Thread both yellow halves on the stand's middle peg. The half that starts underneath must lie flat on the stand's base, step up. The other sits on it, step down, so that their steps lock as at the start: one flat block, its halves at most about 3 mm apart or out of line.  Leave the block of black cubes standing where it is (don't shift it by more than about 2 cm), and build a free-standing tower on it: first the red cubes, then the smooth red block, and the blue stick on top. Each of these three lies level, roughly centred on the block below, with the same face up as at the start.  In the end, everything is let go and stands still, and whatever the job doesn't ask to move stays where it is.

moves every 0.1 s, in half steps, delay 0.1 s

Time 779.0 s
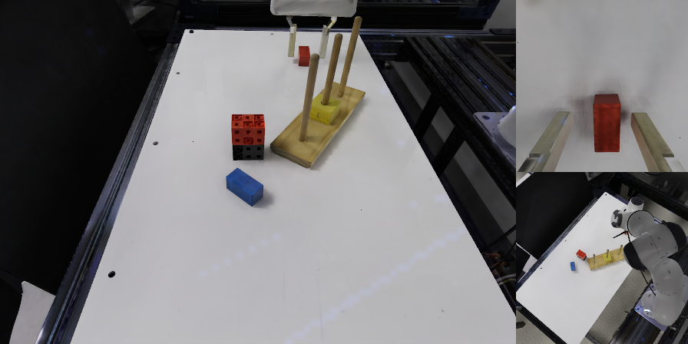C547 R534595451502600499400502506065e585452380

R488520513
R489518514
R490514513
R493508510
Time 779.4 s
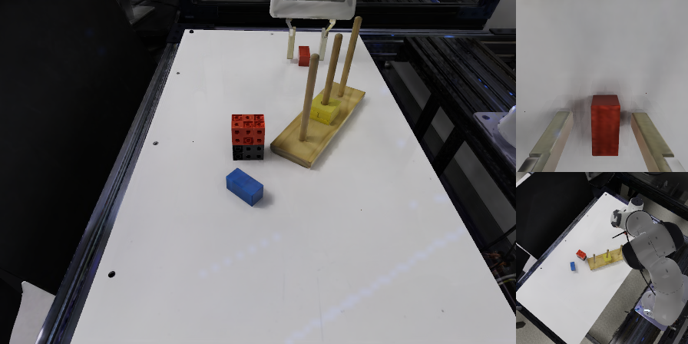C547 R534597452501600499400501505065e583454380

R496502505
R499496502
R501492498
R502492497
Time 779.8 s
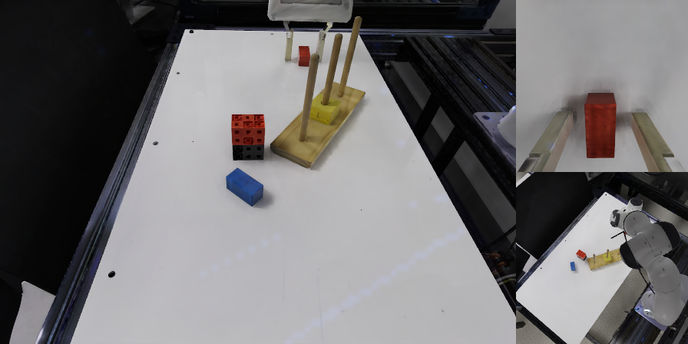C547 R533599453501600500400501505065e581456380

R504492495
R502494494
R500494493
R502494491
R502494491
R502494491
R503496492
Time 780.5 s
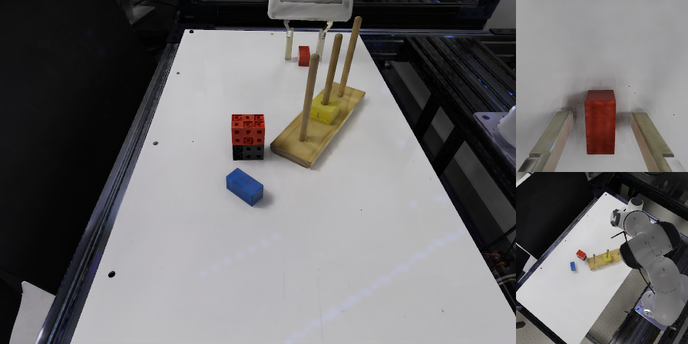C547 R533598454501600500400500505065e581456380

R503498492
R506500492
R505500494
R505500496
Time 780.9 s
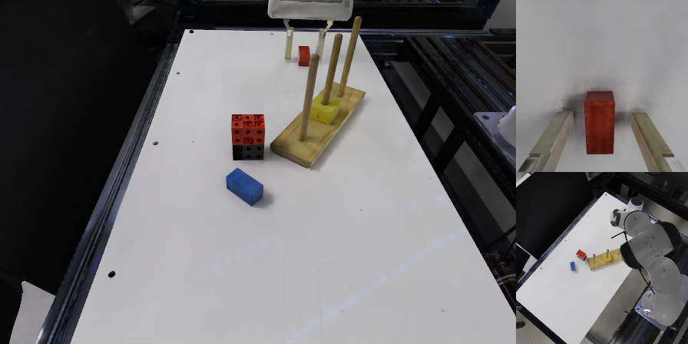C547 R533598453500600500400500505065e582455380

hold
hold
hold
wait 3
R499500502500500500460
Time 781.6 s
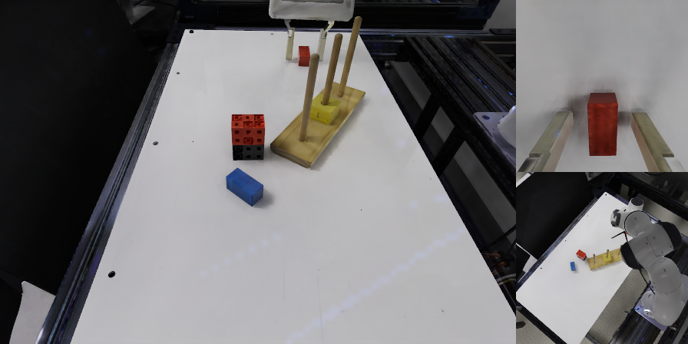C547 R533598453500600500400500505065e582455380

R499500502500500500460
R499500502500500500460
R499500502500500500467
R499500502500500500472
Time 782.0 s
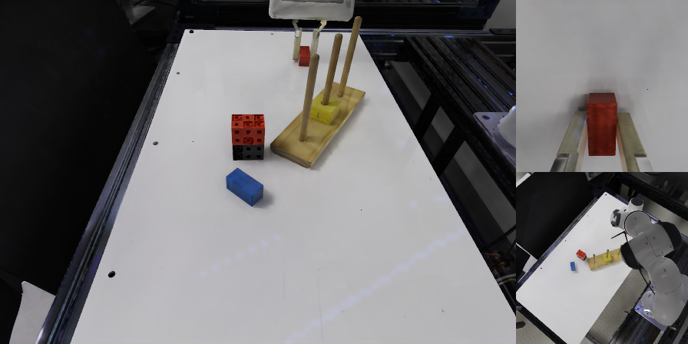C547 R533598453500600500400500505028e582455379

R499500502500500500472
R499500502500500500472
R504482495500496497490
R508462489498492493490
R500436473499486494490
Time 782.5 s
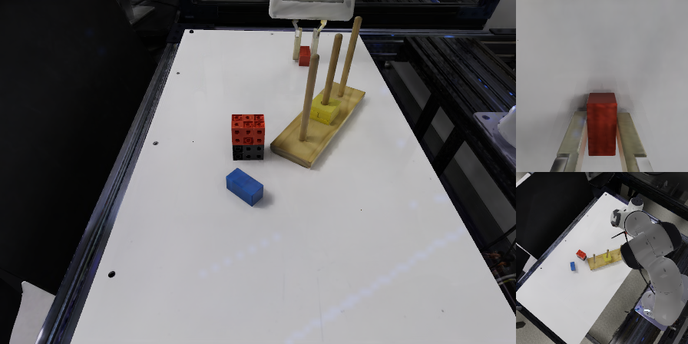C547 R533597453501600499400501505028e583454379

R490416460501480496490
R477410428504464498490
R469410399503450500490
R467420375501438498490
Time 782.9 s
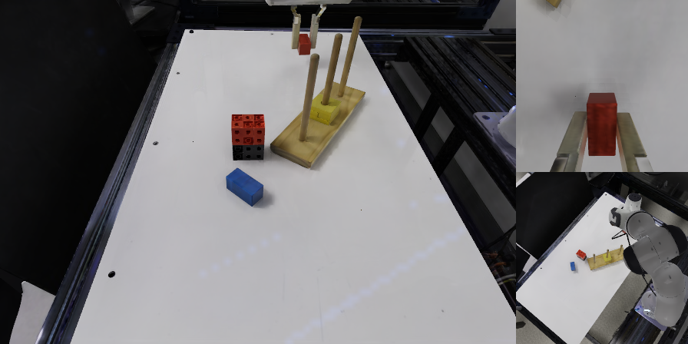C547 R530587447502600500400502491028e588449375

R465430364500430497490
R465438364498424499490
R466442369500424500490e576458499
R462446371502424501490e566466502
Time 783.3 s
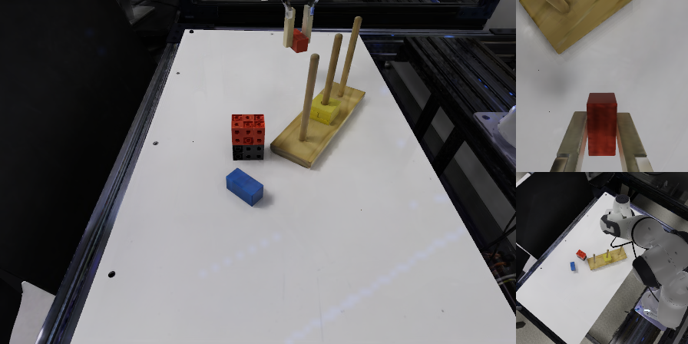C547 R523576426503600500410503457028e599441371

R458448373500424503490
R453450370500424503490
R450454370500424503490
R447462368502424501490
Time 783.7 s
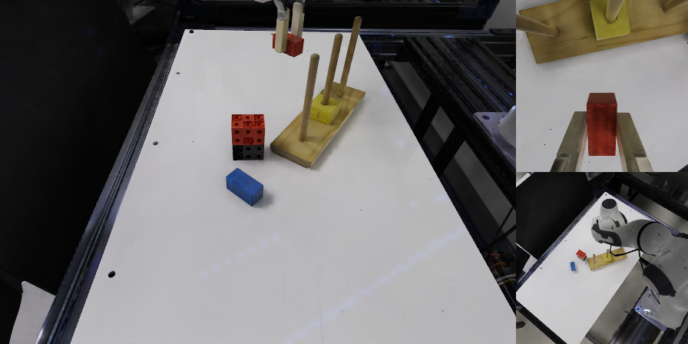C547 R515568403502600498437500423028e607437369

R443470370503422502490
R437482370505422504490
R433492372505422504490
R434510378506430502490
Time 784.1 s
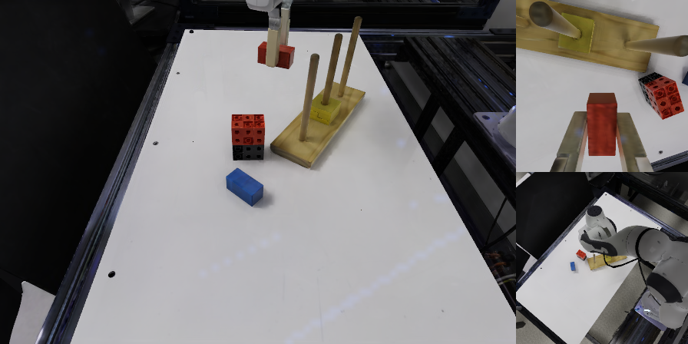C547 R509565383500600497467497405028e608436366

R433528387507436500490
R437548410507454500490
R442562431508468499490
R453568460507482498490
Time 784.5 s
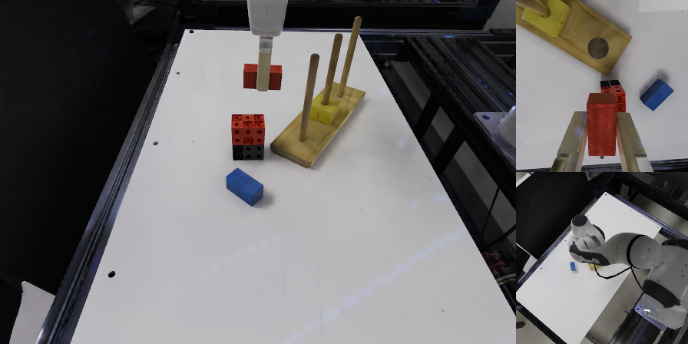C547 R503566365500600497498497400028e606438362

R462566477506490499490
R467550490e452528487
R471532496e466520495
R472518497
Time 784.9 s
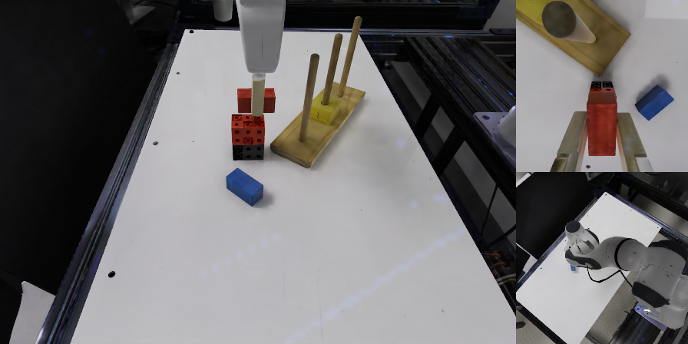C547 R501573361502600500505500400028e600441358

R474510501
R475510504
R479512502
R480512503
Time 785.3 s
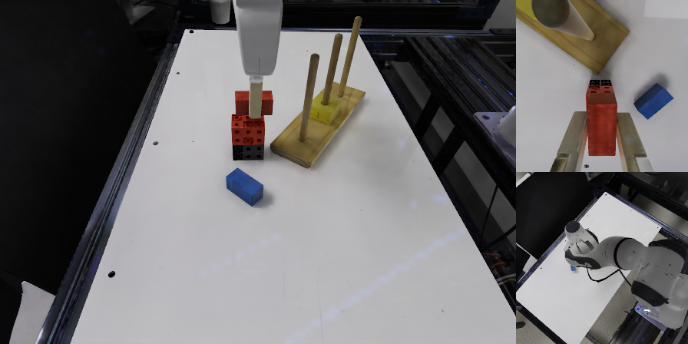C547 R500574360501600499505499400028e599442358

R486514502
R490510503
R494506501
hold
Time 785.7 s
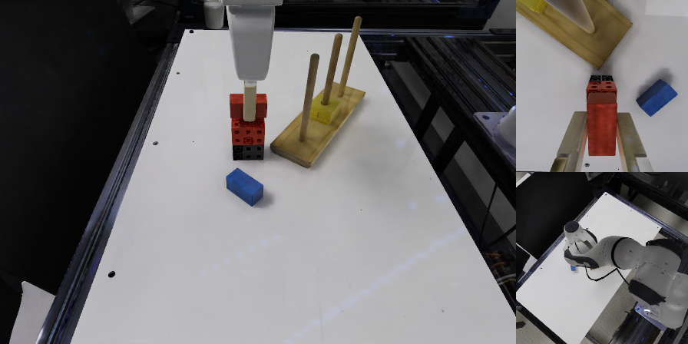C547 R498576361501600500505500400028e597443358

R501496498
R503494500
R504494501
R504496501
R506496499
R506496499
R506496499
R506496499
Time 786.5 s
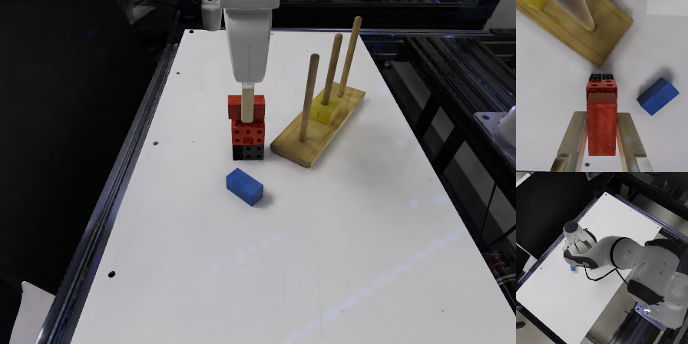C547 R497576361500600500505500400028e596444358

R503502500
R503508500499502502490
R501508498
R503514500
R506520499
R507522500
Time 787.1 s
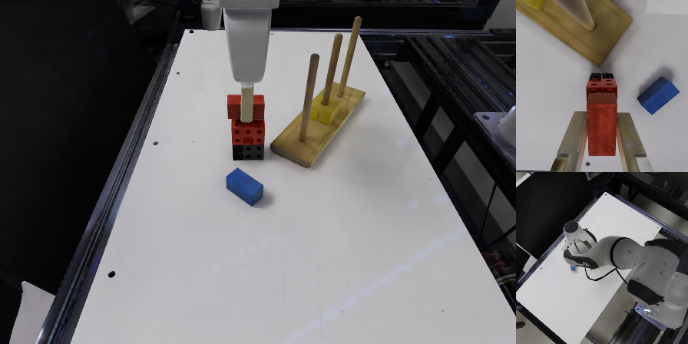C547 R497576361500600500504500400028e596444358

R508524499498500499490
R506522499
R504518498
R501516498
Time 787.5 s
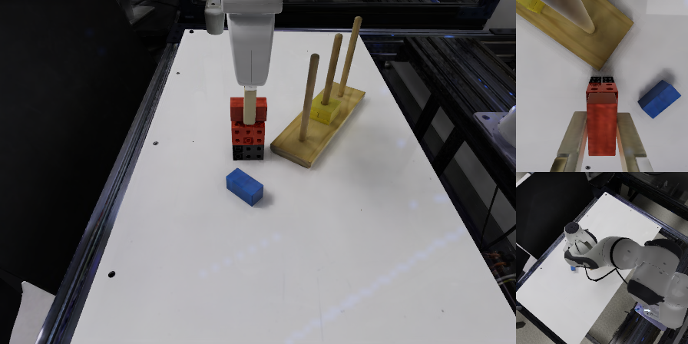C547 R498577361500600500504500400028e596444358

R500516500
R500516500
R500516500
R498514499
R500512497
R498506496
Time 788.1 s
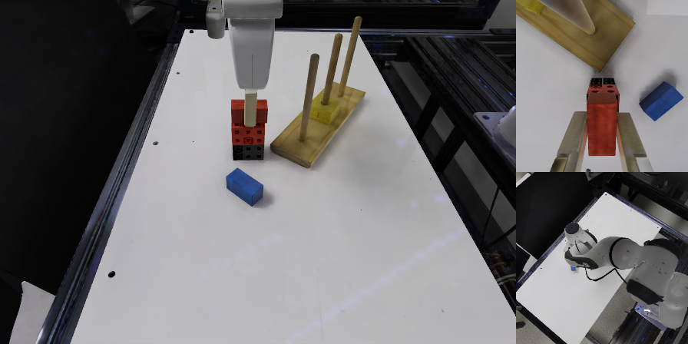C547 R499578361501600501504501400028e595444358

hold
hold
hold
hold
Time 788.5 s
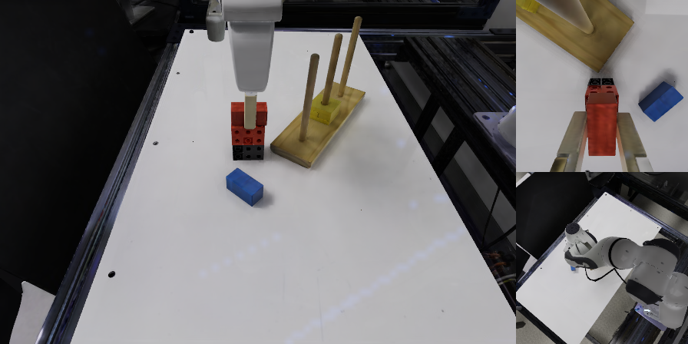C547 R499579361500600500504500400028e595444357

hold
R500498500500500500516
R500498500500500500516
R500498500500500500514
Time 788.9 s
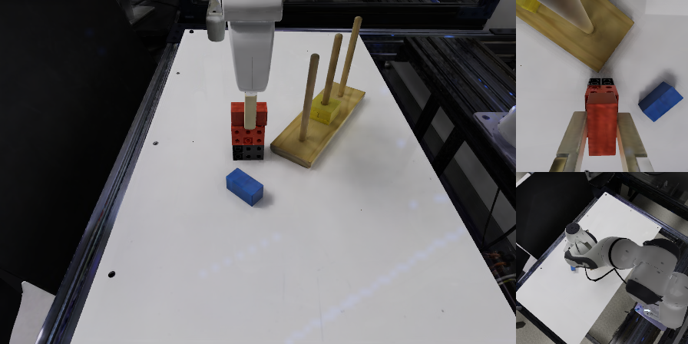C547 R499579361500600500504500400035e595444357

hold
hold
hold
hold
R508480503502498497519
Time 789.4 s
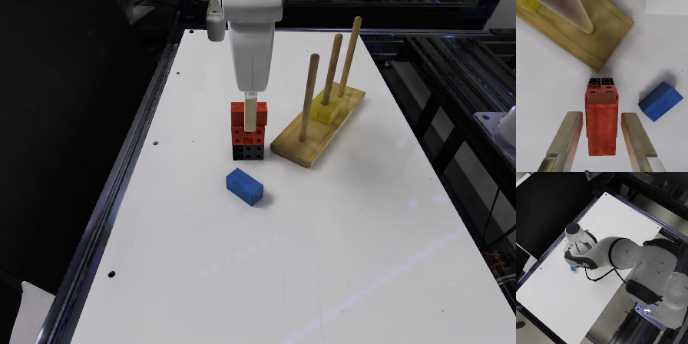C547 R499579361500600500504500400043e595444357

R516462505503496492519
R508436496504502498510
R496414489506506505500
R486406465508524513500
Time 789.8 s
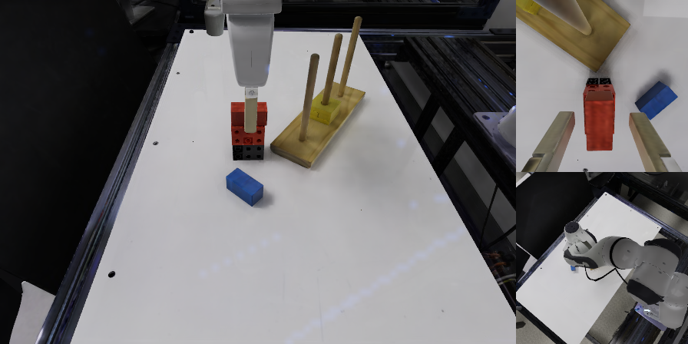C547 R498576360501600499504499400061e597443358

R482410441507538520500
R491440416507550520500
R499472404508554519500
R511518413508556516500
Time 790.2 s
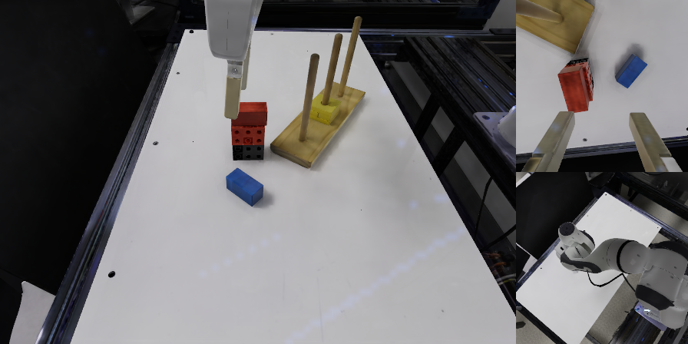C547 R493564349491600500485498401061e602440357

R517548425508556513500
R514582455510560513500
R508606479512564511500
R503612500513556510500
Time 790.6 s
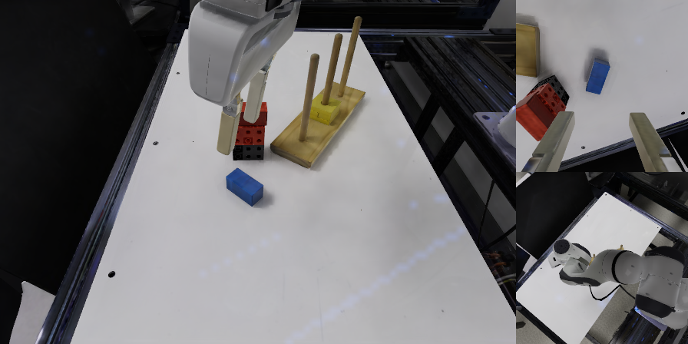C547 R496570336485599503457496410061e602441352

R502608511514548508500
R501586518514532505500e459540462
R503566520510518503500e468532476
R499536514509508502500
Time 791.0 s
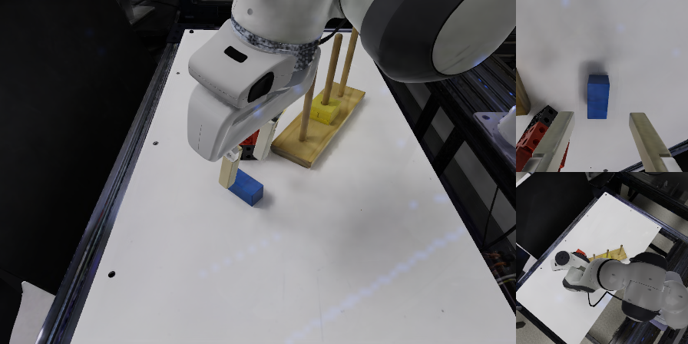C547 R497586335485598510437499422061e596447344

R497514510506504502500
R495500506
R493496502
R495496504
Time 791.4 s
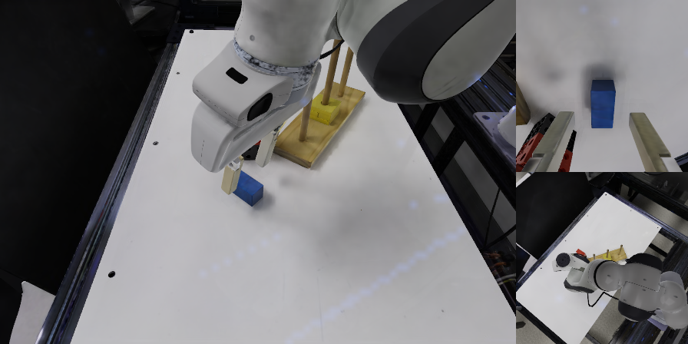C547 R498589337485598512436499423061e594449342

R495496504
R495496504
R496498502
hold
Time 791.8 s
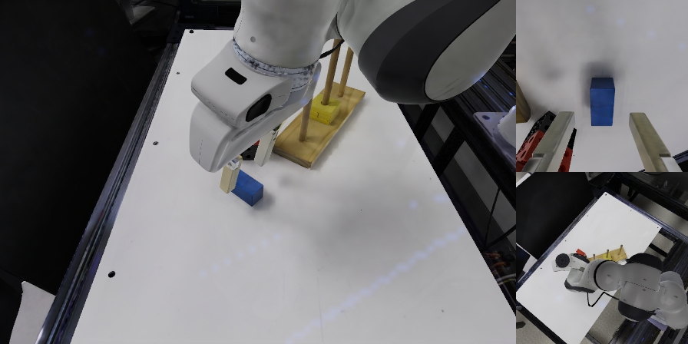C547 R497589337484598513435500424061e594449342

hold
hold
hold
R497512498499500502500
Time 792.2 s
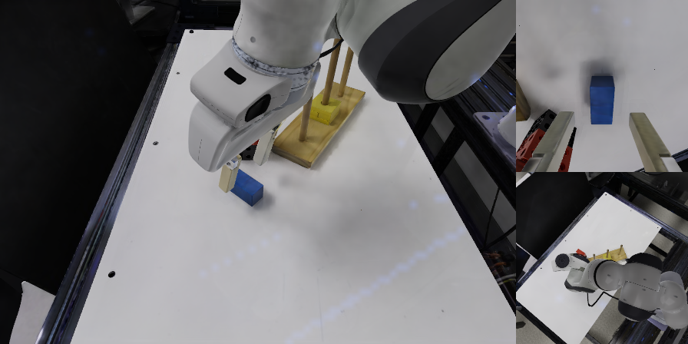C547 R497589337484598514435500424061e594449342

R491522496498500503500
R490524497
R493532500
R497534500
R498532499
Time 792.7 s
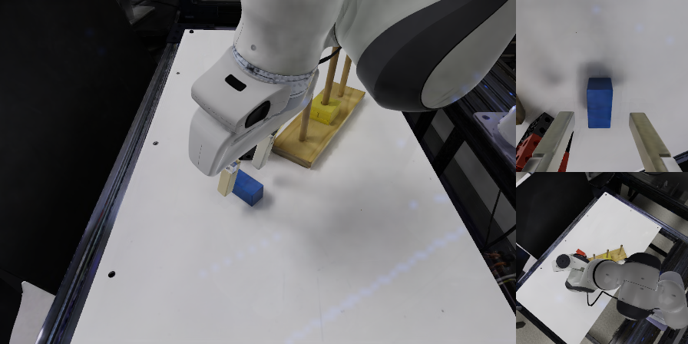C547 R496591337483598513436499424061e593450342

R500530500
R500528500500502497500
R500524500
R500522500
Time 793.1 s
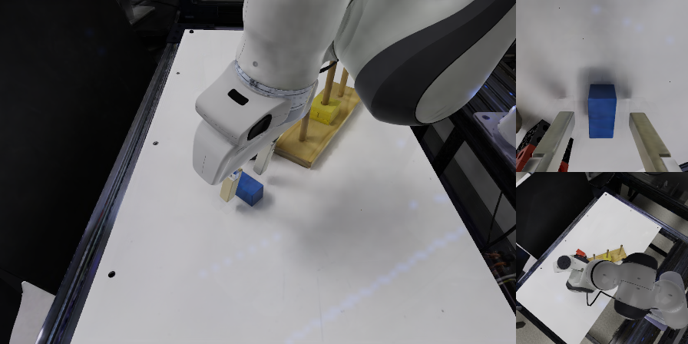C547 R497595337483598514436500423061e591452341

R501520498500502497500
R501516498
R500512497
R500510497
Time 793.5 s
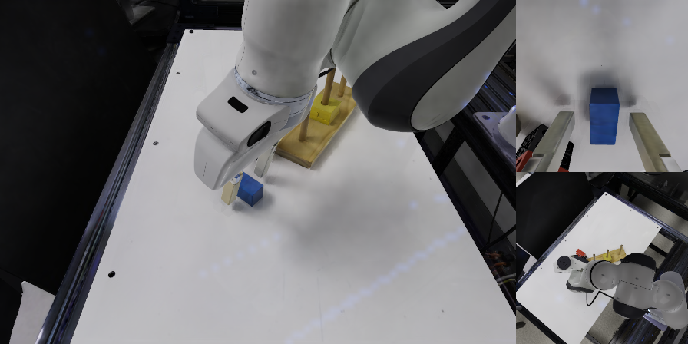C547 R497596337484598514436501423061e590453341

R498508499
R500508497
R500506497
R500504497
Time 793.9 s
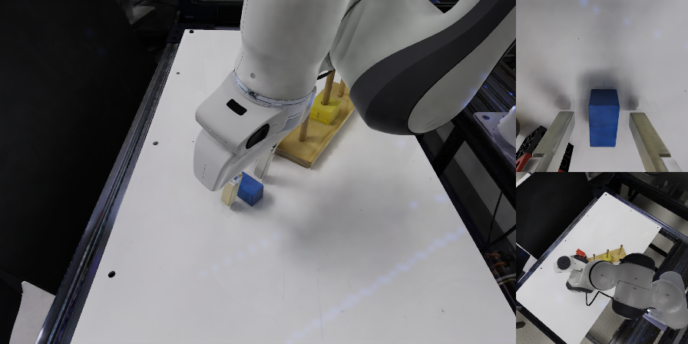C547 R497597337484598514435501424061e590454341

hold
hold
hold
hold
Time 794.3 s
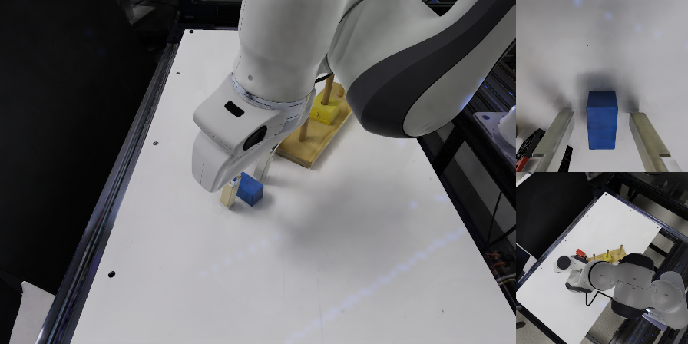C547 R497598337485598514435500424061e589454340

R501498498500498500460
R501498498500498500460
R503498500500498500460
R503498500500500500471
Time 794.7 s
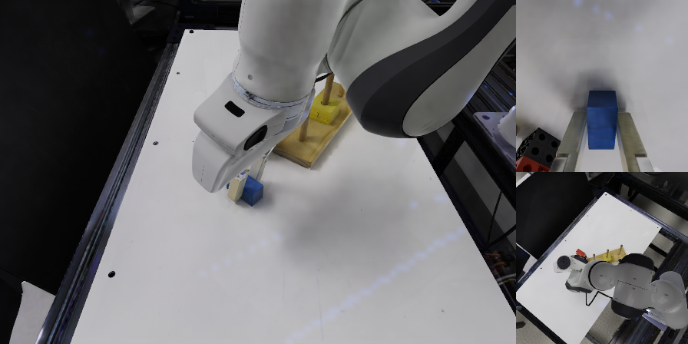C547 R497598337485598514435501424029e589454340

R503498500500500500472
R503498500500500500472
R509480504502496497490
R517462510505494494490
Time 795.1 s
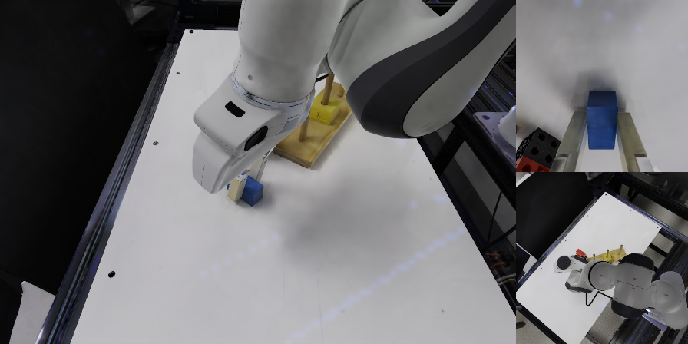C547 R497598337485598514436501423029e590454340

R516422515505478494490
R515386516505462494490
R512354527500446497490
R518336539497438498490
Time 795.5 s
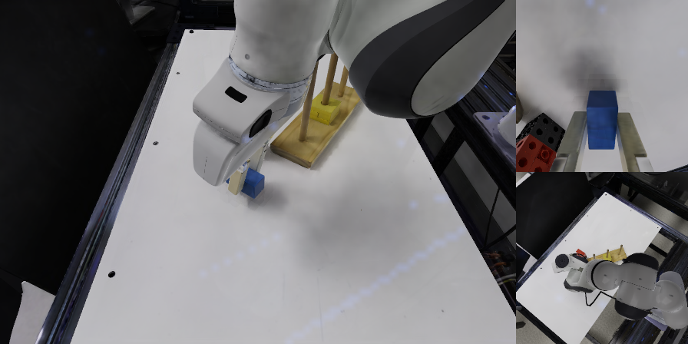C547 R496590336486598513445503416029e593450343

R522342561494436501490
R524356578493438502490
R519392592495440506490
R514424598497442508490
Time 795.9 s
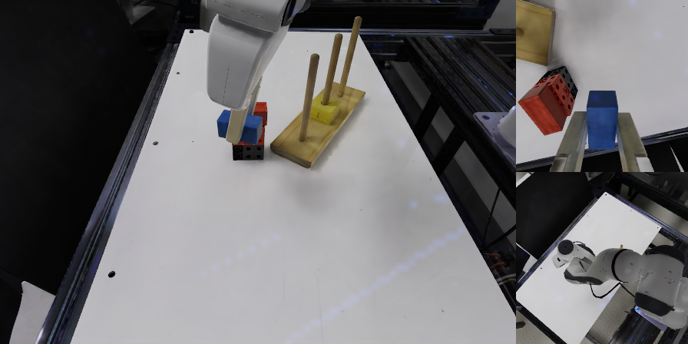C547 R495568343482598505475500403029e603440354

R514472588498452506490
R513506580501462506490
R515530554503474502490
R519544534503482500490
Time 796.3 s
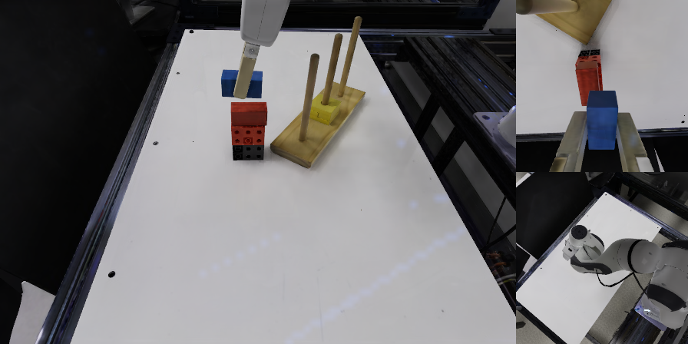C547 R496562357479598499499499400029e609436362

R514534515503490500490
R507524508
R501512506
R498506506
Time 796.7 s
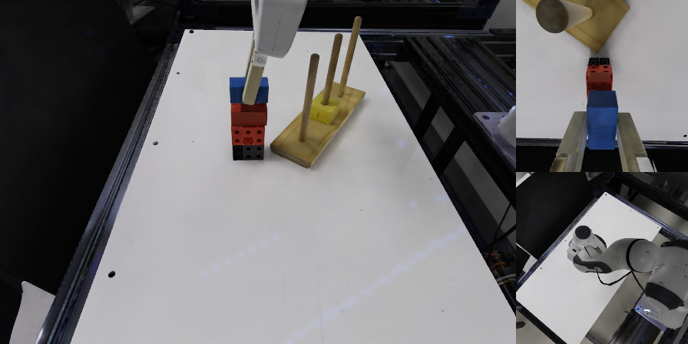C547 R498567359480598499505500400029e608437362

R498504509
R498502509
R500504507
R501504506
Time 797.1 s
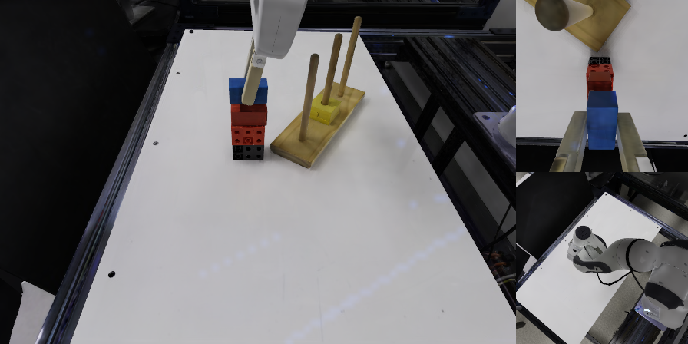C547 R497567360480598499505500400029e607437362

R502502504
R502502501
hold
hold
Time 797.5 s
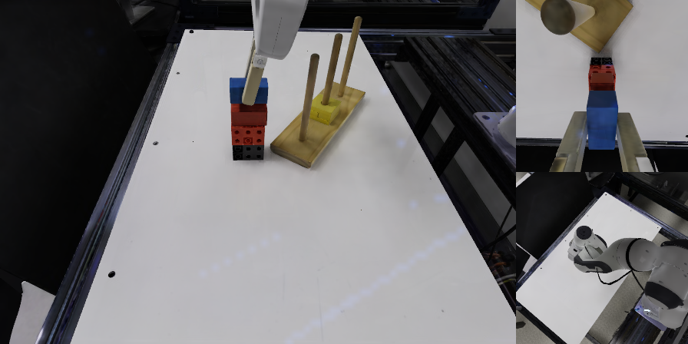C547 R498567360479598499505500400029e607437362

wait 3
R497506500
R496510499500502500490
R496512499
R497514500
R498516499
R500516500
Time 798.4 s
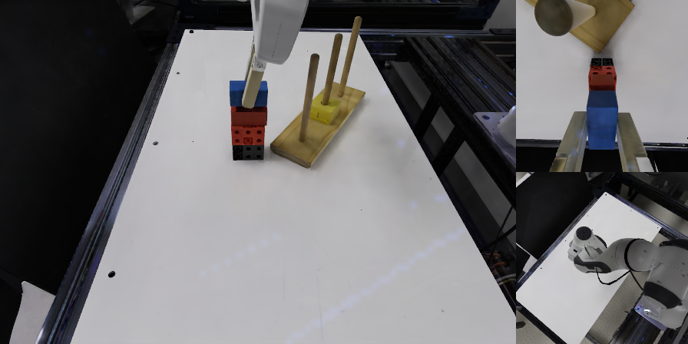C547 R497569361479598499505500400029e606438362

R501516498498500499490
R502510497
R501506498
hold
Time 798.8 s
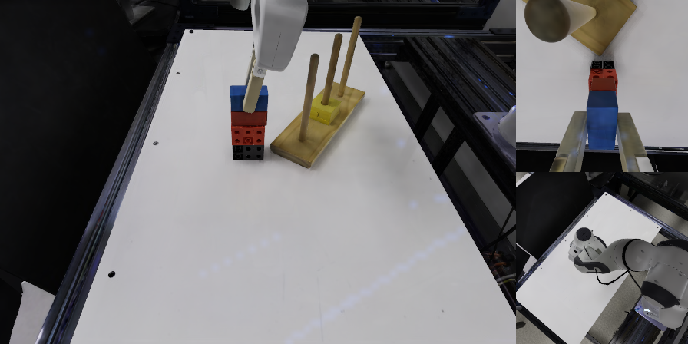C547 R498571361480598500506501400029e605438362

hold
R500500497498500499516
R500500497498500499516
R500500497498500499513
hold
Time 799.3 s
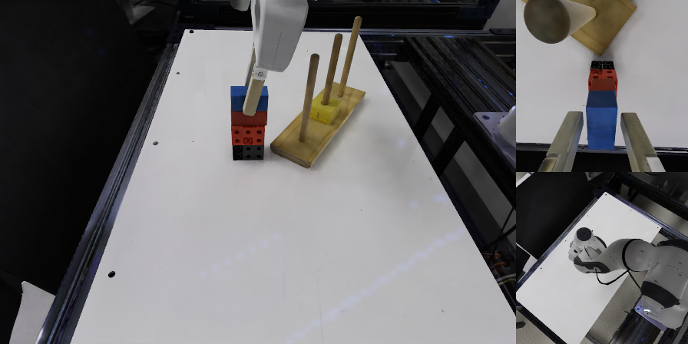C547 R498571361480598499506500400042e605438362

hold
hold
hold
R513484500504498495535
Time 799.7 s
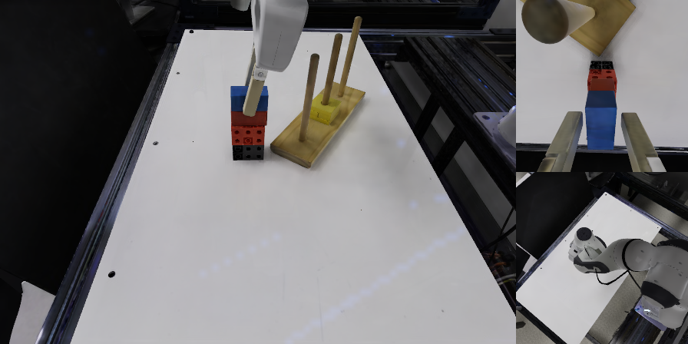C547 R498571361480598499506500400043e605438362

R526468502504494491535
R532434504506494492521
R532400507505496496500
R522378507502502504500
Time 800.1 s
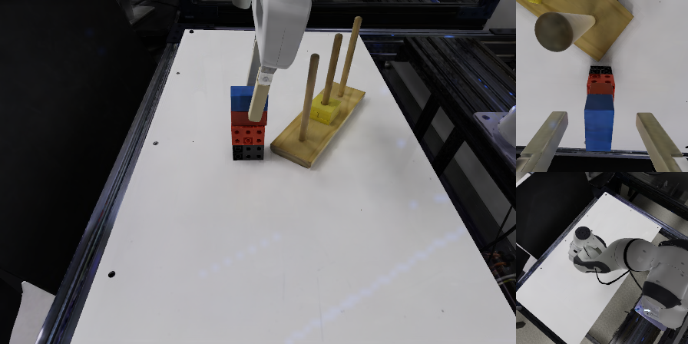C547 R500569360483599499508500400077e607437362

R516374502498508509500
R514408501500508507500
R516448502502506504500
R519480504
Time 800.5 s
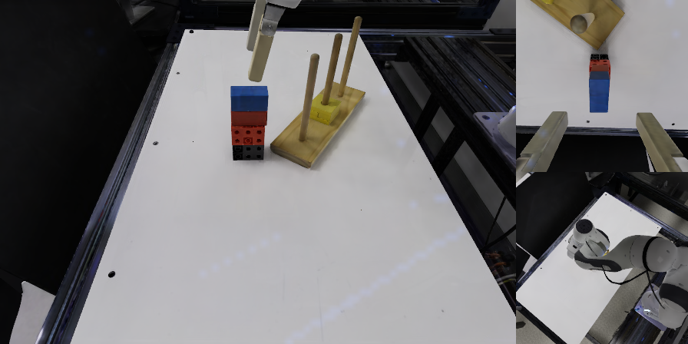C547 R499553360480598497507498400077e616433367

R518500506506502499500
R518502506506502499500
R515500506506502499500
R511496506
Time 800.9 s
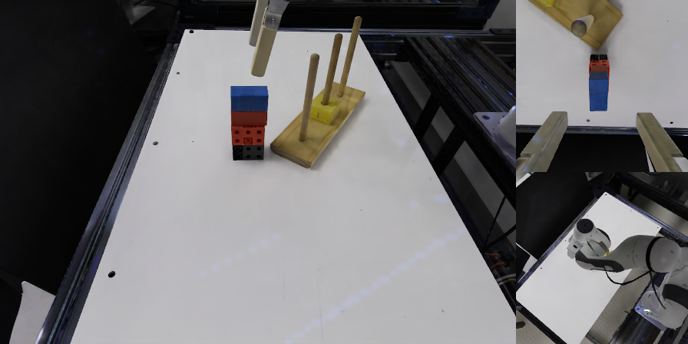C547 R501552360480598497506498400077e618433367

R508494503
R506492502
R504492501
R503496500
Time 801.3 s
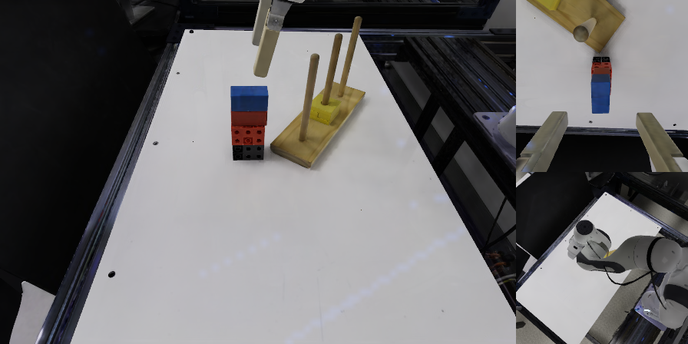C547 R501552361480598499506500400077e619433368

R502498501
hold
hold
hold
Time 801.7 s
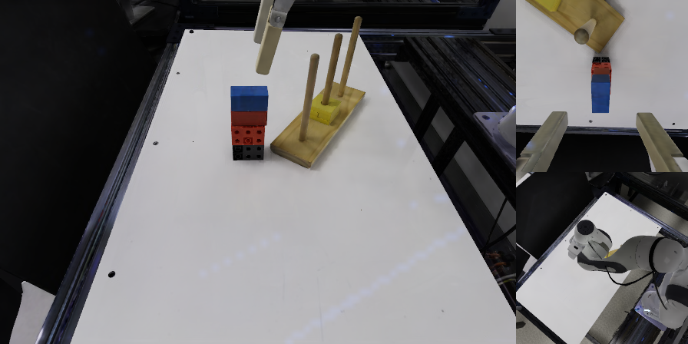C547 R502551361480598499506500400077e620432368

hold
hold
hold
hold
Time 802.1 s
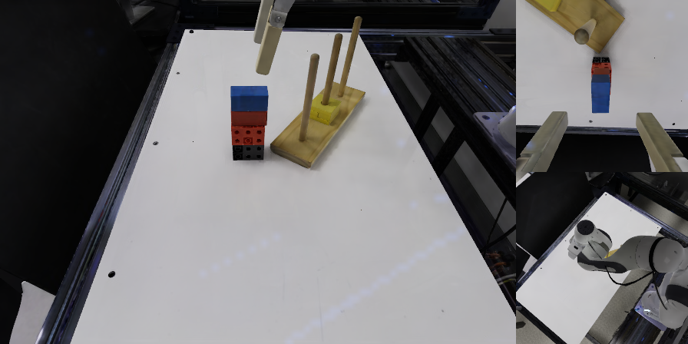C547 R502551361480598499506500400077e620432368

hold
hold
hold
hold
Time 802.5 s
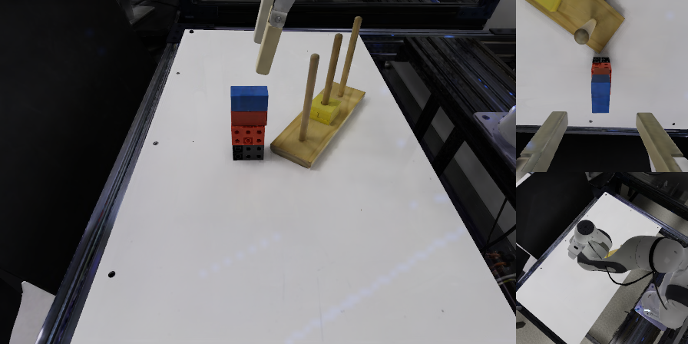C547 R502551361480598499506500400077e620432368

hold
hold
hold
hold
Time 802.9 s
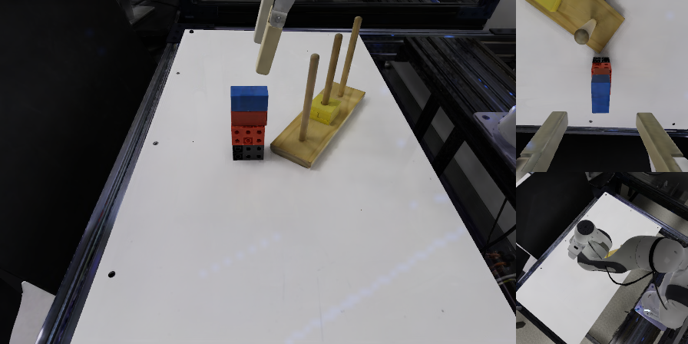C547 R502551361480598499506500400077e620432368

done
